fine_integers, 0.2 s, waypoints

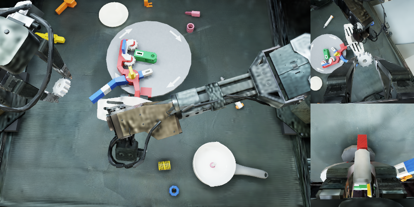R -33 31 124, 47 -4 -88, 9 100 0, 12. L -97 138 374, -17 -54 -82, -92 40 -8, 34. Camera -263 -23 776, 33 1 -95, 2 -100 0
-3329,3133,12422,1158,26488,-257,1215,-9688,13809,37386,14178,-22157,5317,3377

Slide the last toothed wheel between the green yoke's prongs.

-3338,3143,12414,1141,26486,-261,0,-5785,9107,38047,15562,-21846,5571,0
